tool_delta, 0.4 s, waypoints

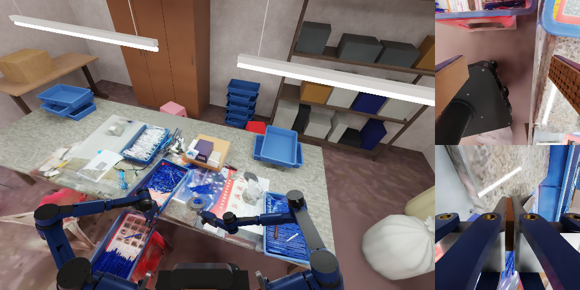R -86 1237 573, -63 57 53, -44 -82 36, 0. L -352 1177 501, 0 100 0, 32 0 95, 74. Camera 1298, 2 71 71, 100 -3 0

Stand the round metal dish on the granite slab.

R487495494505499510515 L500501500500500500502
